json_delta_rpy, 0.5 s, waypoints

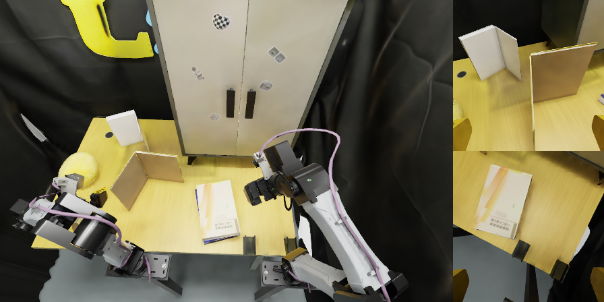R 202 -143 454, 39 22 -89, 50 -87 1, 94. L 220 445 349, 90 -24 -36, -26 -96 -1, 94. Camera -140 -31 1123, 57 2 -82, 5 -100 2

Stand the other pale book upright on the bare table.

{"done": true}
